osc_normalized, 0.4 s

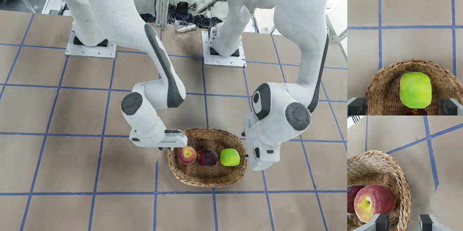R 631 29 115, 23 41 -88, -10 -89 -44, 32. L 628 334 173, 1 0 -100, 100 -1 1, 77. Camera 809 -25 847, -40 11 -91, 0 99 12

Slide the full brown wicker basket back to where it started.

[0.018, 0.029, -0.062, 0.000, 0.000, 0.000, 0.17, -0.192, 0.145, 0.177, 0.000, 0.000, 0.000, -1.00]
